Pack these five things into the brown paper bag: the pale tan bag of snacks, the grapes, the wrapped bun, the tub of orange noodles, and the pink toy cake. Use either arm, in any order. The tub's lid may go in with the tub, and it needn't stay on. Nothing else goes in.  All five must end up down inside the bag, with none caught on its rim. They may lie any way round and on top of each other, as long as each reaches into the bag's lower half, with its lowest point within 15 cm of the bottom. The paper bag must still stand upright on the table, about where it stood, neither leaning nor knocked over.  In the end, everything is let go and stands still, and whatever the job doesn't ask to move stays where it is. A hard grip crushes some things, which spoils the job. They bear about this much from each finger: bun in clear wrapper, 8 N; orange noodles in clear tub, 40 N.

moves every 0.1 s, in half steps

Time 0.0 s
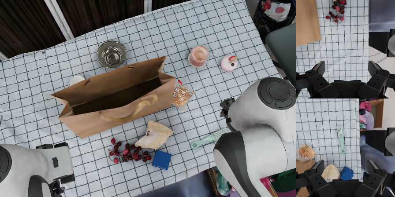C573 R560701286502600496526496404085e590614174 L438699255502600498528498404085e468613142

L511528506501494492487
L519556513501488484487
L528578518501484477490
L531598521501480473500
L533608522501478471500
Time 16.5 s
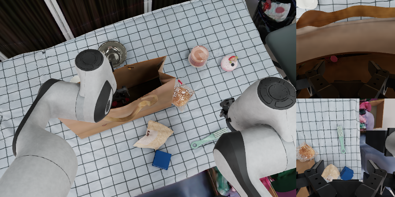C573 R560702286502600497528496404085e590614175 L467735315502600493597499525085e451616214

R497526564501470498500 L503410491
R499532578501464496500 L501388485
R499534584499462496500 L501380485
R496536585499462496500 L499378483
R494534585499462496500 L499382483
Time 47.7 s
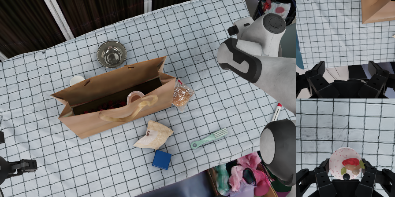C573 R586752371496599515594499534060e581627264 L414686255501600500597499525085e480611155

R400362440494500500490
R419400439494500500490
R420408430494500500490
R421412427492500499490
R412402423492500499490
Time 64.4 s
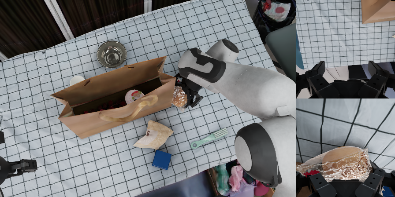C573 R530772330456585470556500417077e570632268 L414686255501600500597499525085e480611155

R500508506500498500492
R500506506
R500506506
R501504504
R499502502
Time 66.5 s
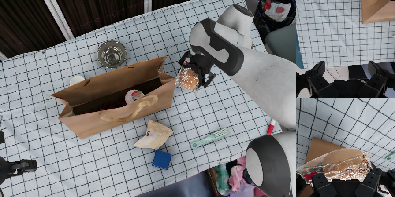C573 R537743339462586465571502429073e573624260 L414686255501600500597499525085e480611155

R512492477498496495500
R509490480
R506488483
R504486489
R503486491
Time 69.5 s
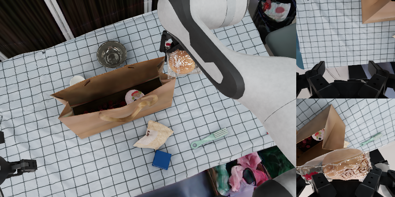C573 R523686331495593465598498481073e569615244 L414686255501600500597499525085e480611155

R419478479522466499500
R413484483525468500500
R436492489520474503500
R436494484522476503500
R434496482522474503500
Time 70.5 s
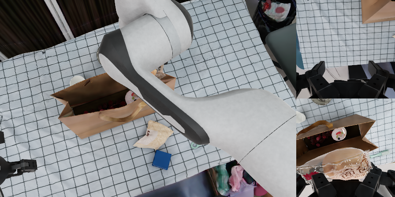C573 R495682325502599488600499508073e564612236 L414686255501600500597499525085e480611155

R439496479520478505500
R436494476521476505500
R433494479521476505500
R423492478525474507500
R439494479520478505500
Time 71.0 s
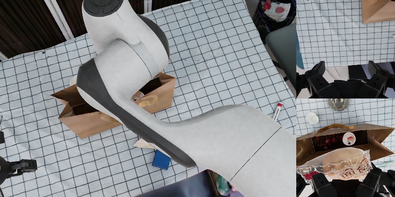C573 R480680322501600501598499521073e562612233 L414686255501600500597499525085e480611155

R439512479519478506500
R438528483519478506500
R437538485521478507500
R453560488515482505500
R470580494509486503500
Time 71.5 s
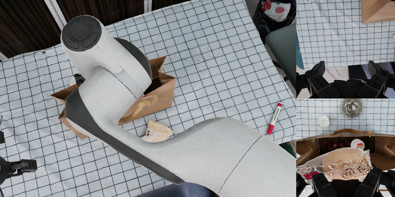C573 R469686318497599511595499532073e560612232 L414686255501600500597499525085e480611155

R486590504506492502500
R492598510504496501500
R494602511
R494598511
R494598511
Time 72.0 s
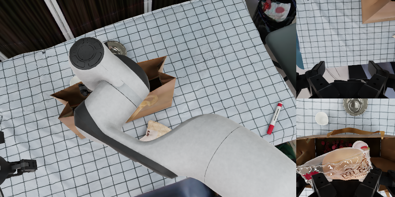C573 R468703319497599512594499534073e558613235 L414686255501600500597499525085e480611155

R496598511
R494594511
R494596511
R494594511
R495590509
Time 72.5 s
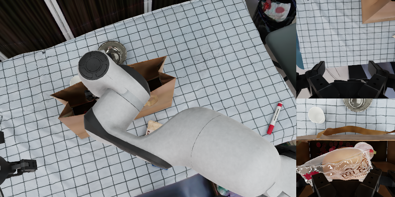C573 R468721320497599512594499534073e555617241 L414686255501600500597499525085e480611155

R493566508
R494556506
R492546506
R494542506
R494540506
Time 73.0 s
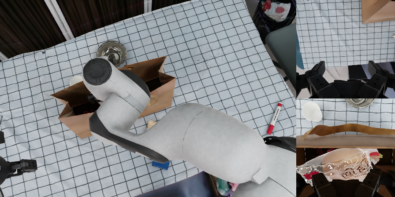C573 R468731321497599512594499534073e553619245 L414686255501600500597499525085e480611155

R494536506
R494530506
R494528506
R494524504
R496524505
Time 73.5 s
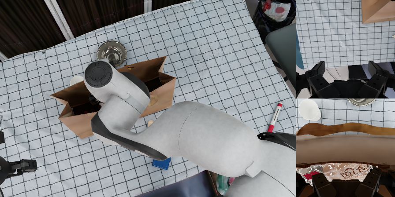C573 R468736321497599511594499534073e552621247 L414686255501600500597499525085e480611155

R496522505
R496518505
R496512505
R496508505503500503512
R494506504503500503512
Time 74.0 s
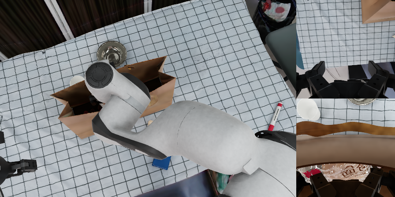C573 R467737321496599512594499534081e551622247 L414686255501600500597499525085e480611155

R497504503503500503508
R497506501
R498506499
hold
hold
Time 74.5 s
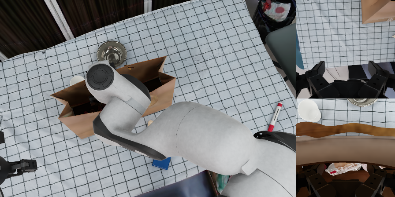C573 R467738321495599513594500534085e551621247 L414686255501600500597499525085e480611155

hold
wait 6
R501452496
R503404492
R504356489
R508324482
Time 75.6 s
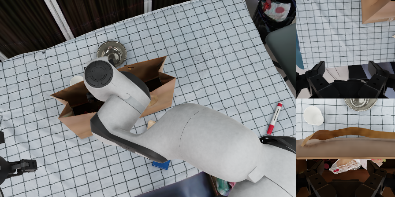C573 R466729322494599514595501533085e553619244 L414686255501600500597499525085e480611155

R511358480
R516362478497494497500
R519366477495494496500
R522356472493492496500
R527342469493492496500
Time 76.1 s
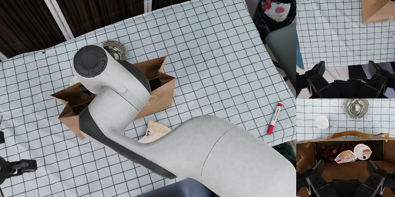C573 R467703320494599516595500532085e559613233 L414686255501600500597499525085e480611155

R547374455495486496500
R565414440494480498500
R581454429495476496500
R572484438495480496500
R580506434495480496500
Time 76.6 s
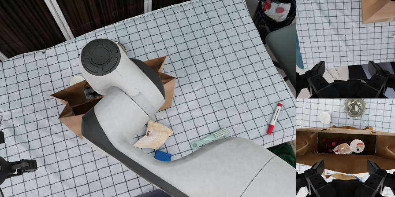C573 R475689313493599515592500540085e566608222 L414686255501600500597499525085e480611155

R583518431497478497500
R590524427499476497500
R577520442500480500500
R578518440502478501500
R581518437503476503500
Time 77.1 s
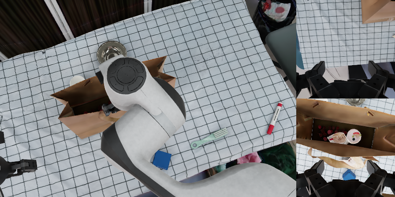C573 R486693304493599512587499550085e572606212 L414686255501600500597499525085e480611155

R587520432503474503500
R573516440503480503500
R574520439503478503500
R571526435503476503500
R575536430501472503500
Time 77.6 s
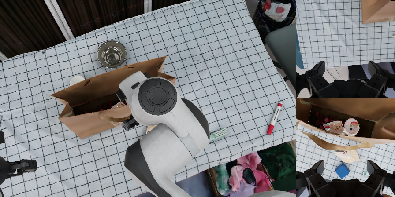C573 R499698296492599512581499559085e579606201 L414686255501600500597499525085e480611155

R562530441501476503500
R555544449501474503500
R546556457502472505500
R545572460502470505500
R535560465501474504500
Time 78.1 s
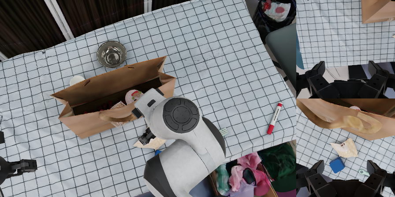C573 R508709289490599512572499570085e584607195 L414686255501600500597499525085e480611155

R525566475501476503500
R511572485501474503500
R505582491501472503500
R500572494499478502500
R496580499497478501500
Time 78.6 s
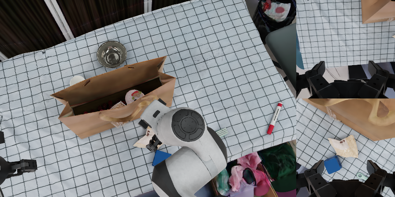C573 R511722288488599512563498578085e583607199 L414686255501600500597499525085e480611155

R492584504497476501500
R492594506497474503500
R492578504497478501500
R494584504497478501500
R492584506499478502500
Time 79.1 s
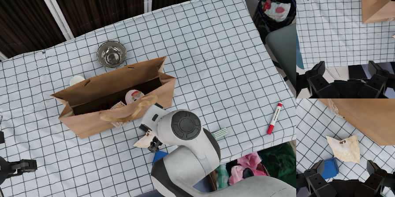C573 R510736289486599510554499584085e577606210 L414686255501600500597499525085e480611155

R492586506499476502500
R494576504497480501500
R495568502498482499500
R494556504498484499500
R490546503500484500500
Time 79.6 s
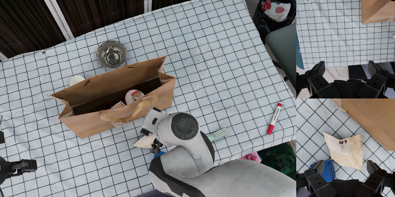C573 R511749289485599508546499589085e569608221 L414686255501600500597499525085e480611155

R490538505499486502500
R490532505499486502500
R489526507499488502500
R487522506499490502500
R487522506499490502500
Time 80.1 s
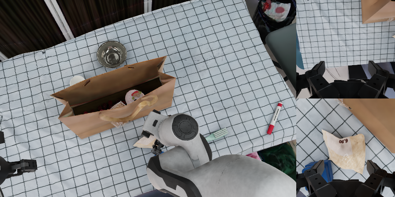C573 R511755289485599508543500590085e565609225 L414686255501600500597499525085e480611155

R485522506500490500500
R485520506500490500500
R484514505500492500500
R484508505499492502500
R484504503499494502500
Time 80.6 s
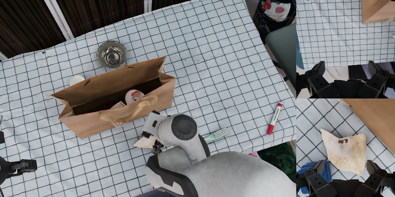C573 R511757289485599507541499591085e563610228 L414686255501600500597499525085e480611155

R486500504499494502500
R486500504499494502500
R489500502
R491502501
hold
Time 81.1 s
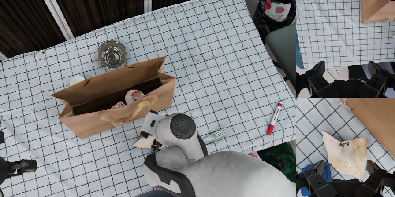C573 R509757290484598507539500592085e562610228 L414686255501600500597499525085e480611155

hold
hold
R504498499
R504498499
R504498499
hold
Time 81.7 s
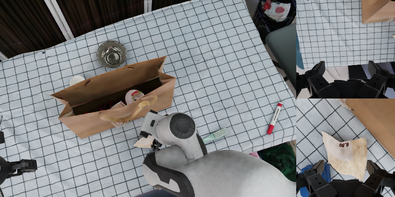C573 R509758290484598507539500592085e562611229 L414686255501600500597499525085e480611155

hold
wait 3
R489524507499500497500
R482544517
R479550518
R480560521499500497500
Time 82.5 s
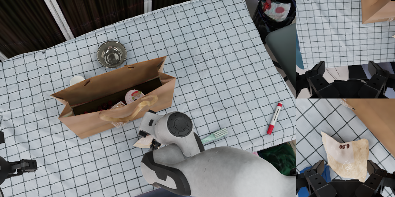C573 R508761290485599505538501592085e560612232 L414686255501600500597499525085e480611155

R484562522
R487554519
R489546509
R489538501
R489530496
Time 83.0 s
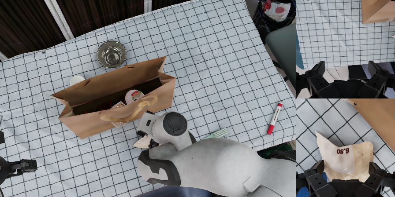C573 R507769291486599504538502592085e555616239 L414686255501600500597499525085e480611155

R489524494
R492524493
R496526492
R500530494
R504532493
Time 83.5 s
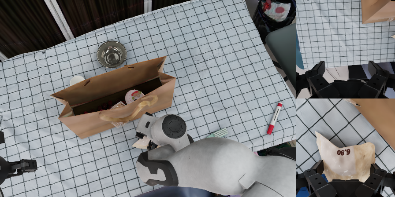C573 R506770290485599505538501592085e554617240 L414686255501600500597499525085e480611155

R504530493
R504526493
R504524493
R504522493
R504522493
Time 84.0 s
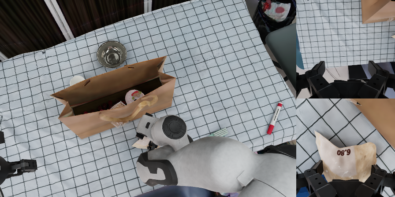C573 R506771290485599505538501592085e553618241 L414686255501600500597499525085e480611155

R504520493
R504518493
R504516493
R504512493
R504508495
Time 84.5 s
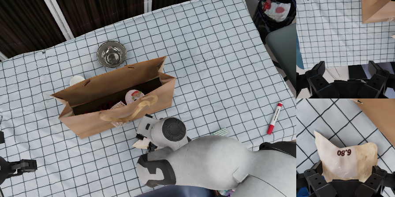C573 R506773290485599507538500592085e552619243 L414686255501600500597499525085e480611155

R504504495
R504504495
R504504495
R504504495
R504504495
R504504495
R504504495
R504504495
R504504495
R504504495
R504504495499500497477
R504504493499500497477
R504490493499500497479
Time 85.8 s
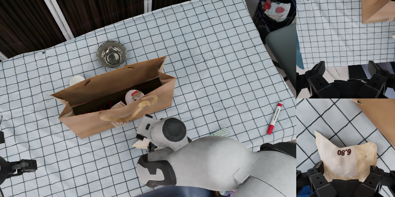C573 R506772290485599507538500592078e553618242 L414686255501600500597499525085e480611155

R506478494497500497484
R506452494497500497484
R506428494497502497484
R504428495
R501432498
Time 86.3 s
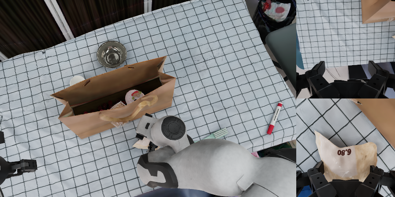C573 R506770289486599506538500593077e553617239 L414686255501600500597499525085e480611155

R501444496
R504456495
R504462495
R501466498
R497468501
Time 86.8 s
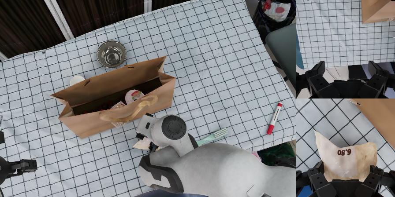C573 R507766288487599505539501592077e556614235 L414686255501600500597499525085e480611155

R494476504
R497486503
R497496503
R499504502
R499508502
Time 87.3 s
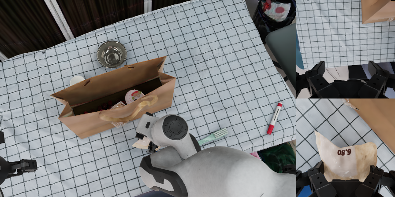C573 R506762288486599506539500592077e558613233 L414686255501600500597499525085e480611155

R499508502
R499506504
R499506504
R499506504
R499506504
R497506503
R496504505
R496502507
R496500507
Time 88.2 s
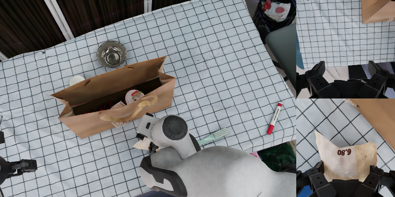C573 R507763288487599505539501592077e558613233 L414686255501600500597499525085e480611155

R496500507
R496500507
R498500506
hold
hold
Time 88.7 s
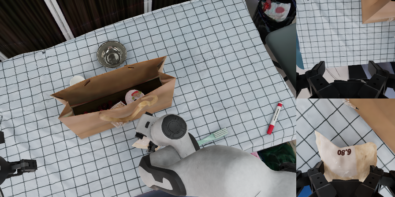C573 R506763289486599506539500592077e558613233 L414686255501600500597499525085e480611155

hold
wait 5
R506462481500504500490
R512424466500508500490
R513380462498516499490
R517342455497520497490
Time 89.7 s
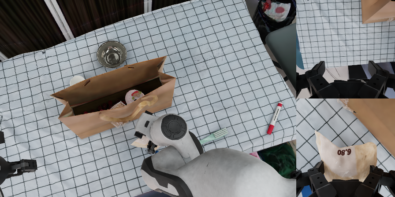C573 R506756289487599507542499591077e562611228 L414686255501600500597499525085e480611155

R518366460496518499490
R521358465497520497490
R524358466495522496490
R523346470494524494490
R521332475496524494490
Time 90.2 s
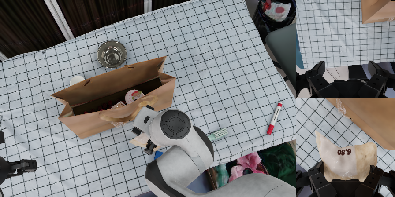C573 R506732286489599507551500586077e578606210 L414686255501600500597499525085e480611155

R517322481496526494490
R515320482496526494490
R506324489494526492490
R496330499494528492490
R471350522491528489490
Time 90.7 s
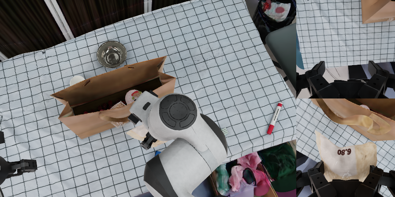C573 R506700287492599507563500578077e588607197 L414686255501600500597499525085e480611155

R447368543489530488490
R434408558487526487490
R425444565486522487490
R422470568486520487490
R440488551487516489490
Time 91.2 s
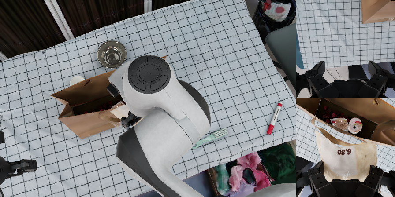C573 R495685297496600505572500569077e579606206 L414686255501600500597499525085e480611155

R440488551487514489490
R440482551487514489490
R433474555489516490490
R443476544491512490490
R440482547491512490490
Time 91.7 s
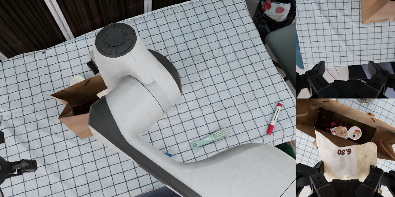C573 R485683307499600501576500565077e568608221 L414686255501600500597499525085e480611155

R436488550489514490490
R430488556489516490490
R443490544489512490490
R455520533490510492490
R466548520492508493490
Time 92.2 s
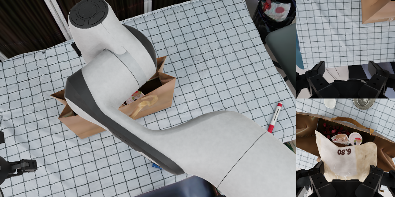C573 R476685317502600497580501560077e559613233 L414686255501600500597499525085e480611155

R473564512494508494490
R480578504496506494490
R483584501497504497490
R489586494
R495590490
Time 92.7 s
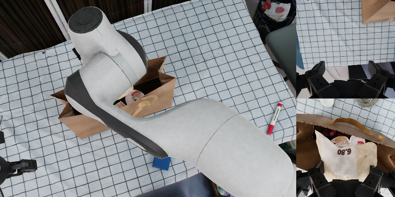C573 R473700320504600494581501559077e554617239 L414686255501600500597499525085e480611155

R498592489
R500590487
R499592489
R499592491
R501586492
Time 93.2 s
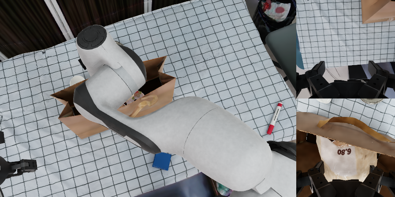C573 R472718320504600493581501559077e551619243 L414686255501600500597499525085e480611155

R501562490
R501550492
R501540492
R501536492
R501532492
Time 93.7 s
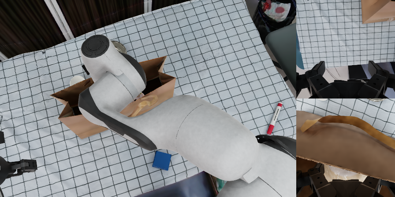C573 R472728320504600493581501559077e549622246 L414686255501600500597499525085e480611155

R501528492
R501524492
R501520492
R501520490
R501518490
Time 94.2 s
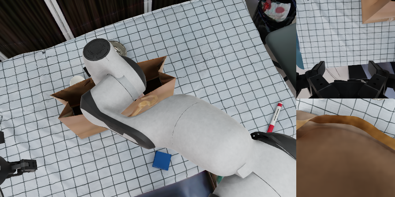C573 R472733320504600493580501559077e548623247 L414686255501600500597499525085e480611155

R501518490
R501512490
R501506490
R501500490503504499514
R501498490503504499509
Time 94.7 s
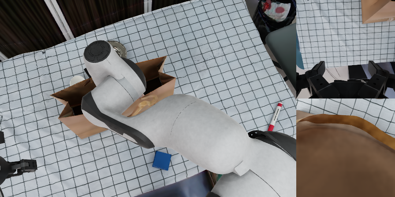C573 R472735320504600494581501559080e547624248 L414686255501600500597499525085e480611155

R501498490503504499509
R501496490
R503496491
R504494493
R504496495
